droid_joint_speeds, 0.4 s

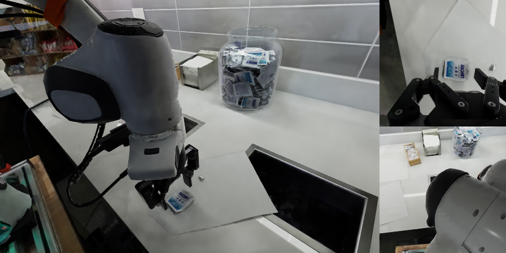R joints -12 11 -34 -139 13 148 33, 341 -355 30, 1 1 -100, 100 0 1, 71. Camera 224 -575 404, 51 61 -61, 71 -70 -11

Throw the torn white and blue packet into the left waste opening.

[-0.03, 0.07, 0.05, 0.01, 0.08, 0.05, -0.05, 0.19]
